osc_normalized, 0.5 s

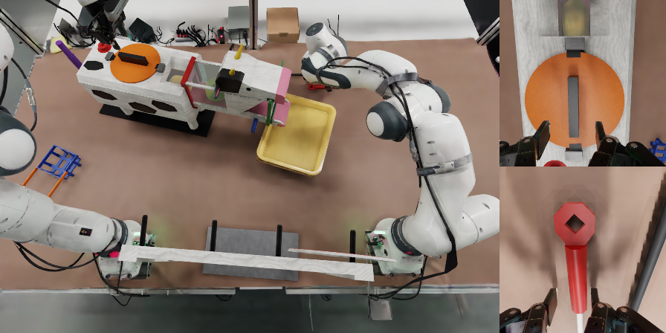R 714 -364 25, -2 -41 -91, 100 1 -3, 38. L 583 442 434, 0 0 -100, -97 25 0, 51. Camera -85 10 1040, 35 2 -94, 0 -100 -2

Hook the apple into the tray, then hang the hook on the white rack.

[0.000, -0.001, -0.029, -0.008, -0.009, -0.002, 0.11, 0.000, 0.000, 0.000, 0.000, 0.000, 0.000, -0.20]
